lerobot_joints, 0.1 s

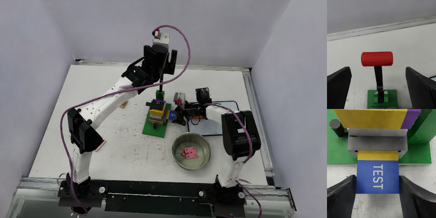R joints 12 106 59 -5 -53 -48, 367 -98 61, 17 86 -48, 98 -18 3, 55. L joints -43 119 124 -28 -31 -10, 484 -26 324, 94 -16 -32, -18 -98 -3, 76. Camera -152 -48 935, 54 1 -84, 3 -100 1
{"right_j1.pos": 12.1, "right_j2.pos": 106.4, "right_j3.pos": 58.8, "right_j4.pos": -5.4, "right_j5.pos": -52.9, "right_j6.pos": -48.4, "right_grip.pos": 61, "left_j1.pos": -42.7, "left_j2.pos": 118.8, "left_j3.pos": 124.3, "left_j4.pos": -28.3, "left_j5.pos": -30.9, "left_j6.pos": -9.7, "left_grip.pos": 84}

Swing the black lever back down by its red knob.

{"right_j1.pos": 12.1, "right_j2.pos": 106.4, "right_j3.pos": 58.8, "right_j4.pos": -5.3, "right_j5.pos": -53.0, "right_j6.pos": -48.4, "right_grip.pos": 16, "left_j1.pos": -41.5, "left_j2.pos": 121.0, "left_j3.pos": 125.2, "left_j4.pos": -26.6, "left_j5.pos": -29.6, "left_j6.pos": -9.3, "left_grip.pos": 84}
